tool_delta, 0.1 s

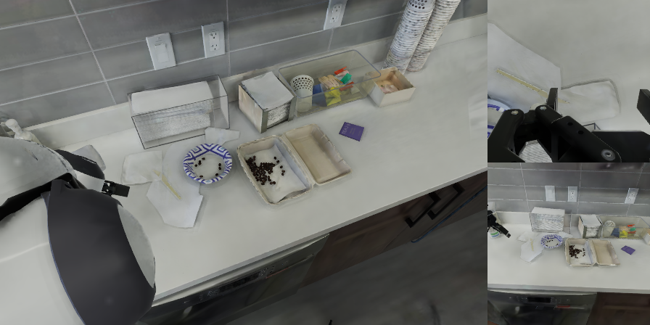R -354 723 444, 15 90 41, -97 6 22, 82. Camera 998, 0 80 60, 100 0 0

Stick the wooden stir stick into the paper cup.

R482471511491508478493
